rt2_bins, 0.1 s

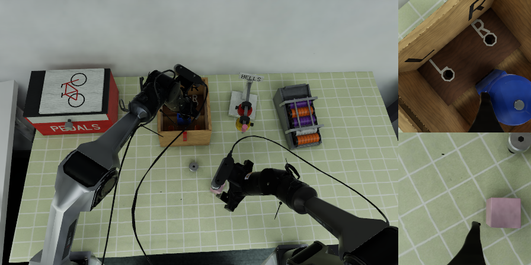R 212 -126 71, 21 38 -90, 88 -48 0, 64. L 447 -12 109, 26 -21 -94, -64 -77 0, 45. Camera -1 -7 909, 41 -6 -91, -5 -100 4

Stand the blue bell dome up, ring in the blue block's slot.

0 128 128 128 128 128 128 92 128 128 125 128 128 128 167
